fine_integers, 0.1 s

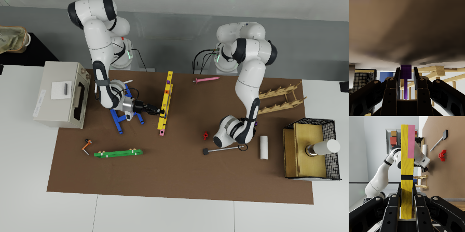R 504 -42 190, 20 98 0, 0 0 -100, 19. L 510 523 20, -44 75 -50, -86 -51 0, 27. Camera 875 42 1449, -27 -1 -96, -4 100 0
50404,-4177,19042,-15664,1565,-1624,1897,50954,52259,1953,-20491,11619,11883,2682

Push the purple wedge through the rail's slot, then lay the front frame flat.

50304,-4181,18846,-15716,1588,-1590,35,50951,52248,1963,-20484,11620,11884,13
